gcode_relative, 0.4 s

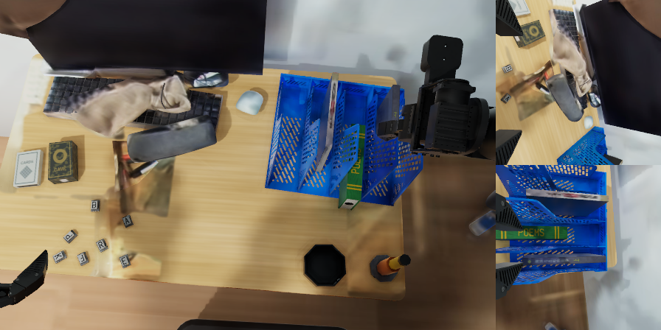R 499 -207 306, 31 -3 -95, -9 -100 0, 41. L 266 459 302, 76 -28 -59, -34 -94 0, 108. Camera 148 61 1071, 34 2 -94, 6 -100 0

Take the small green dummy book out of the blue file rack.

T1 G91 G1 X-42.9 Y14.7 Z-0.4 A0.0 B0.1 C0.0 S41.6
